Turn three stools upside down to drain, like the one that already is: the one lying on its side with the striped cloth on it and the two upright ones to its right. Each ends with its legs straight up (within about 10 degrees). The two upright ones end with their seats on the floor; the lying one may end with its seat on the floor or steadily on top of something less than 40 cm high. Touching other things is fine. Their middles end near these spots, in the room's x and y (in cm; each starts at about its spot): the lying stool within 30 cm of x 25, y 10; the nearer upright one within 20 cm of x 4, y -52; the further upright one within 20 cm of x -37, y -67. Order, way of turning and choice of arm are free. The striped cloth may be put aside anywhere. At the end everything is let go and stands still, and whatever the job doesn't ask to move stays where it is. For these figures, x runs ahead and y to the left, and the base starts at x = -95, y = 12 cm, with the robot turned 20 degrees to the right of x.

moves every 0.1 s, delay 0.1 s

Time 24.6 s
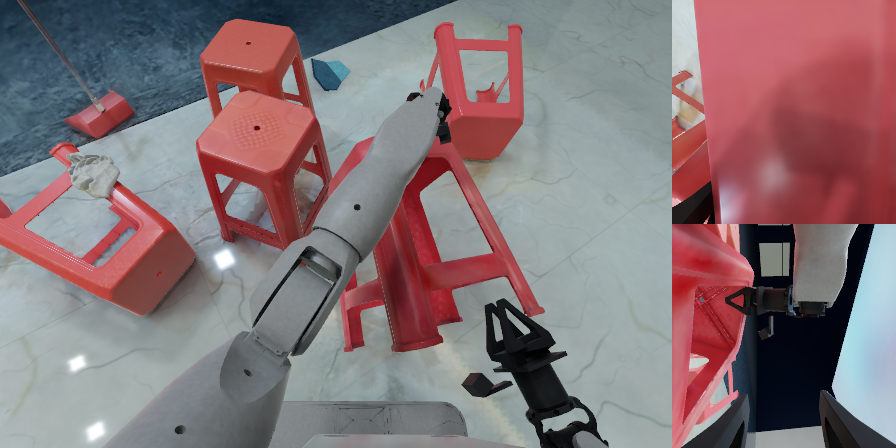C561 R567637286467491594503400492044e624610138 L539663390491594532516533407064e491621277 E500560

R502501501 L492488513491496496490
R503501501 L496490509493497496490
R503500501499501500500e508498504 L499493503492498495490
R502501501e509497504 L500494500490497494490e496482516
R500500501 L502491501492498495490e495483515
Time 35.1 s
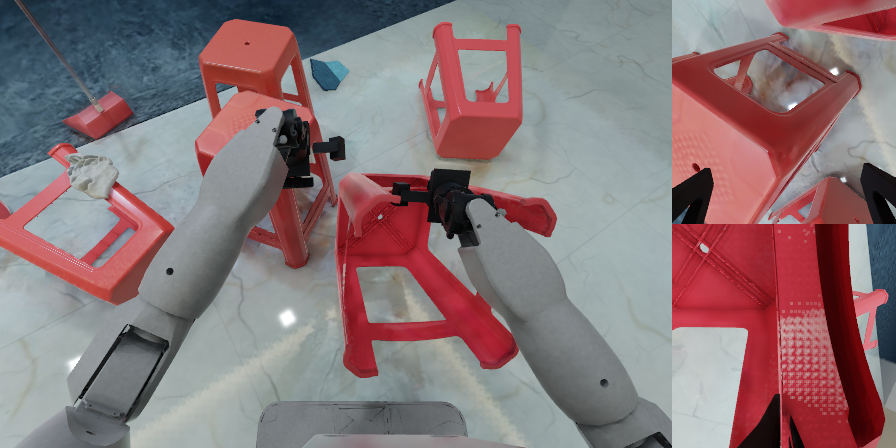C561 R557649354508574567508433573005e603646228 L480651369504590544503544410090e428635255 E500560

R511519517480508503496 L472503499510502508500e473498483
R512523514478509504496e477497533 L473502500509502508500
R510526512478508504496e475496532 L476501501510502507500
R509530511478508506496 L480500501510502506500
R510531510478508507496 L481501500509502506500
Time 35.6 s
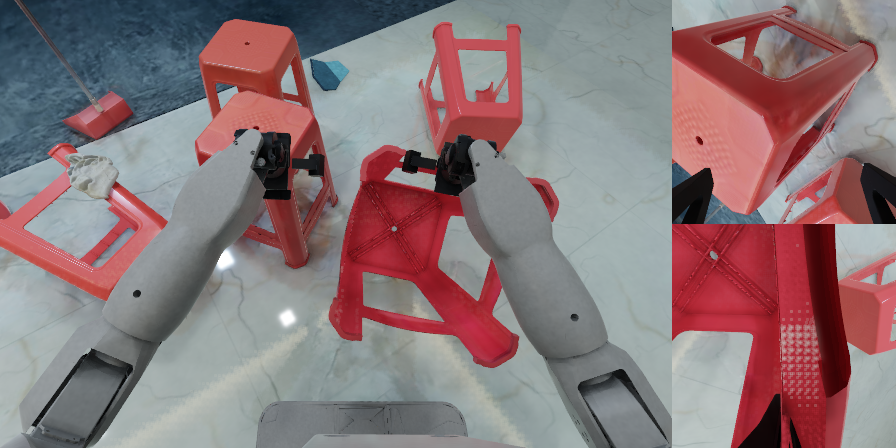C561 R566657365513589543524455586005e596643245 L469653366499587550496550414090e418634248 E500560

R506522501483505505496 L487499504507502505500
R507522499484505505495 L487498505508501505500
R508528499481506507495 L487497505509501505500
R506528496482505507495 L490497505508502505500
R505528493482505508495 L489499504507502505500
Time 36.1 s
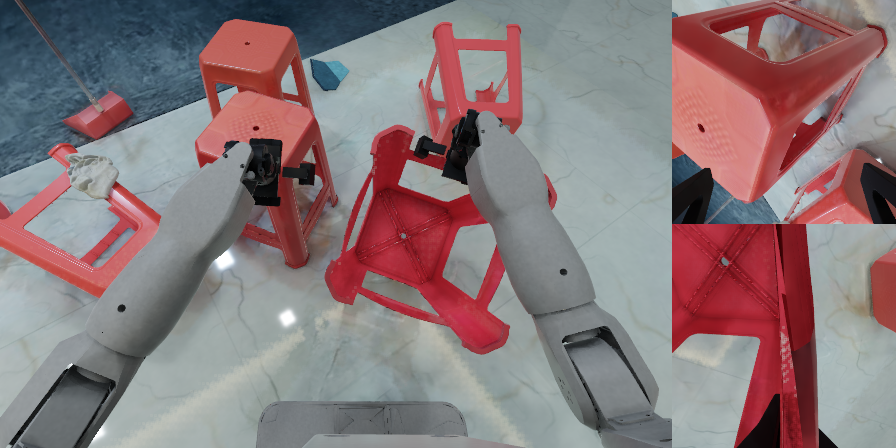C561 R576665373513595528537469588005e592639255 L464654364497585553492553415090e414634244 E500560

R506532494481506510495e489493518 L489497506508502505500
R501527491482504509495 L492497506507501504500
R499525488484503509495 L492498505507501504500
R497527487484503509495 L492496506507501503500
R495526486484503509495 L493496506507501503500
